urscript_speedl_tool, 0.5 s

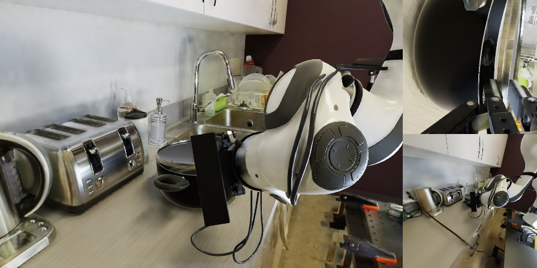R 44 257 529, -28 44 85, -16 -90 41, 13. Camera 396, 0 33 94, 100 0 0

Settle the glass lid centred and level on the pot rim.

speedl(in_tool([0.000, 0.001, -0.001, -0.04, -0.01, 0.00]), a=5)
rq_move(255)
